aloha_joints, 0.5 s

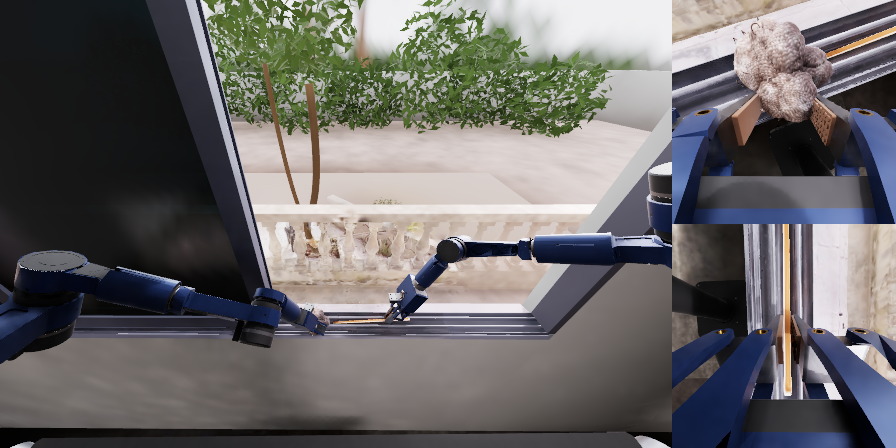R joints -22 53 -72 110 45 -56, 468 -180 50, 1 36 -93, 100 -3 0, 7. L joints 23 71 -93 -45 56 -80, 434 73 46, 32 -21 -92, -37 -93 8, 47. Torso joints 387. Base. Camera 17 -1 756, 82 0 -57, -1 -100 0
[0.406, 1.245, -1.621, -0.785, 0.972, -1.396, 0.63, -0.383, 0.921, -1.253, 1.922, 0.782, -0.970, 0.09, 0.387, 0.000, 0.000, 0.000]

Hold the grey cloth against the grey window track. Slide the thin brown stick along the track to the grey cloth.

[0.406, 1.245, -1.621, -0.785, 0.972, -1.396, 0.56, -0.361, 0.992, -1.214, 1.899, 0.788, -0.919, 0.02, 0.387, 0.000, 0.000, 0.000]
